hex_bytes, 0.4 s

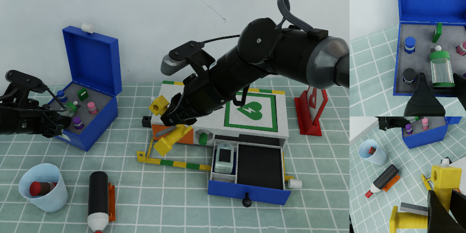R -24 399 356, -65 74 17, 53 28 80, 20. L -282 481 433, 32 71 63, 89 0 -46, 41. Camera 557, -3 75 66, 100 4 0

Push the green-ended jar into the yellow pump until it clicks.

800800800800800800FFF8008067FF800800800939
